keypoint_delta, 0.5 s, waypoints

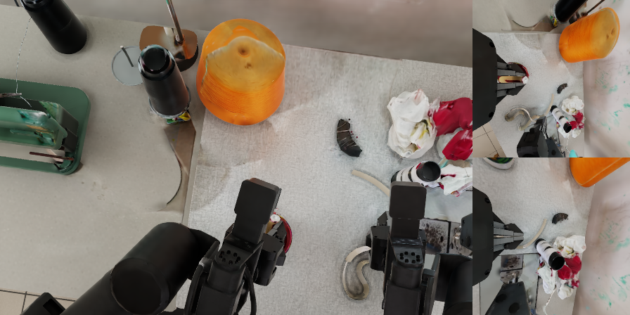R 262 891 68, 18 85 49, 98 -16 -8, 3. L 54 829 53, 35 84 41, 91 -19 -37, 15. Camera 970, 0 98 20, 100 0 0

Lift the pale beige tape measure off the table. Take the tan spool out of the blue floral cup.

R500496500504499500496501500 L498496501487504501514498491
